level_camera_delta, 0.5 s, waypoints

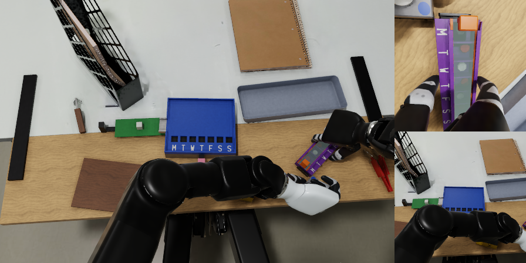R 318 878 366, -13 98 12, -70 -17 69, 50, tips 10 35 210, 15 98 204, -3 54 137, -25 64 135, -47 75 135. L 287 873 255, 42 82 40, 70 -2 -71, 50, tips 6 39 185, 15 140 185, 25 88 133, 47 95 126, 69 106 120. Camera 891, 0 91 42, 100 0 0

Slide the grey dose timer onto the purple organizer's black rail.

R500501498499500500485t500500500i500501500 L490500510500499502486t500500500i500501500r500500500
